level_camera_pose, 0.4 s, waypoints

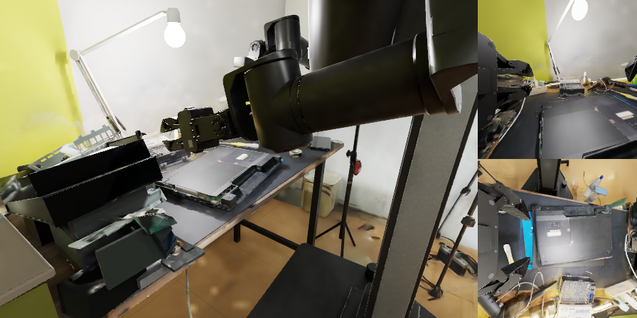R 36 249 899, -17 97 -20, -83 -3 55, 92. L -171 186 608, -67 31 67, 19 95 -25, 15. Camera 361, 0 37 93, 100 0 0
R509562475483597480417497555092 L457547402433531567519595475015

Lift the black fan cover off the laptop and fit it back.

R506565469490598482411500546092 L469553397437527573485588455015
